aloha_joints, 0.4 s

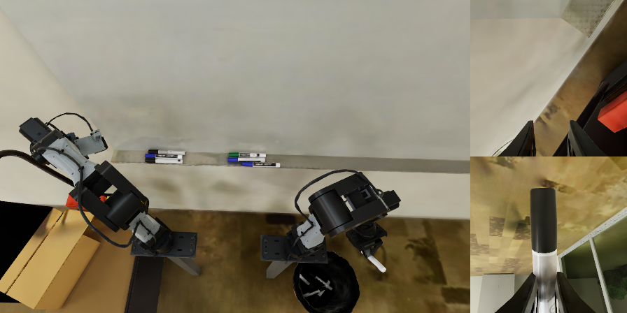R joints -65 90 33 -31 38 -87, -4 -446 3, -54 -29 -79, 39 -92 7, 16. L joints 55 87 70 -44 12 112, 246 491 158, 45 26 -86, -75 -42 -51, 28. Camera -177 -42 965, 47 3 -88, 4 -100 -1
[0.954, 1.515, 1.219, -0.773, 0.218, 1.947, 0.28, -1.131, 1.564, 0.572, -0.534, 0.664, -1.524, 0.16]

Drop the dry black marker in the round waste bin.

[0.954, 1.515, 1.219, -0.773, 0.218, 1.947, 0.28, -1.173, 1.582, 0.557, -0.510, 0.734, -1.539, 0.11]
